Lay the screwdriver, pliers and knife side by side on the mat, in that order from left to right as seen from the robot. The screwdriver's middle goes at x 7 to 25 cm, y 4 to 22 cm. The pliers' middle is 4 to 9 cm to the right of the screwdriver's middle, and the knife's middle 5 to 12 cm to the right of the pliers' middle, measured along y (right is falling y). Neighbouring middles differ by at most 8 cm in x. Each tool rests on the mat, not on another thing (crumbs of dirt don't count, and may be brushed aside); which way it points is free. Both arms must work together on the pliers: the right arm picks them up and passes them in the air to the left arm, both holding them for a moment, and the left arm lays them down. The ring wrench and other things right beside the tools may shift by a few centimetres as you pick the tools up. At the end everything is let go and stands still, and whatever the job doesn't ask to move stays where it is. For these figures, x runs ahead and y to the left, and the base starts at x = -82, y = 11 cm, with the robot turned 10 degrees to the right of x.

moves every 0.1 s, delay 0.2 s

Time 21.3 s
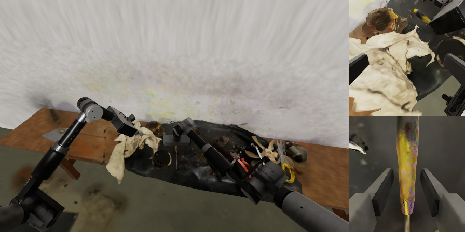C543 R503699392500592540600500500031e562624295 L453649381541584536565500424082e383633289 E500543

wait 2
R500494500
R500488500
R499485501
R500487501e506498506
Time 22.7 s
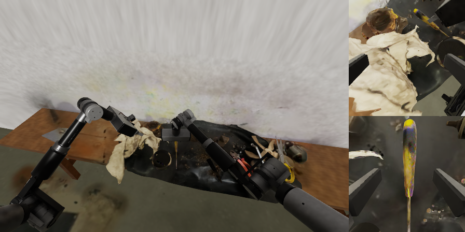C543 R502687392500592539600500501055e564622298 L453649381541584536565500424082e383633289 E500543

R500498500
hold
hold
hold
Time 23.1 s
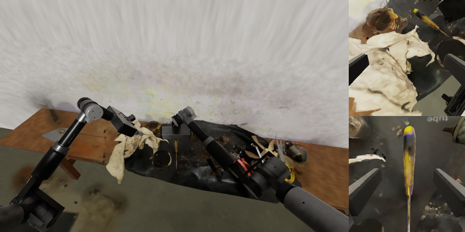C543 R502683392500592540600500501055e564622298 L453649381541584536565500424082e383633289 E500543

R500500499e501502499
R498500496499498502500e502505497
R497501492498495504500e503509493
R498502488497494505500e504513489
R499502485496493506500e505515486
R502501485496492507500e506518483
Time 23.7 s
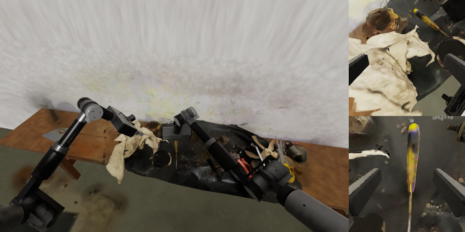C543 R501683390495592538600503506055e565625296 L453649381541584536565500424082e383633289 E500543

R508500485497491508500e508520480
R516499486498491509500e510523476
R526499488499492509500e511524473
R535500489501493508500e512524471
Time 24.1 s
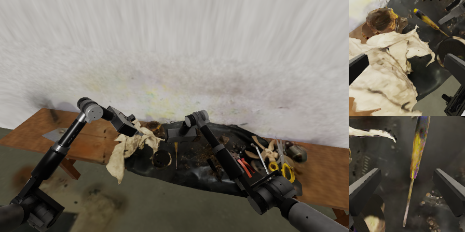C543 R503682384480593532597514519055e568632289 L453649381541584536565500424082e383633289 E500543

R546501490503494507500e513523468
R557503490504495506500e514523466
R567506488504497504500e515521465
R575507485505498501500e515519464
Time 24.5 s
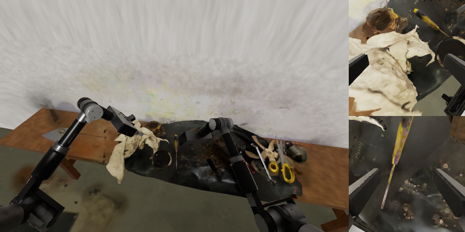C543 R519682380466589531592524531055e573642277 L453649381541584536565500424082e383633289 E500543

R580508482506498499500e515517463
R584509478506499497500e515516463
R585509474506500495500e515513464
R582508470506500493500e514511465
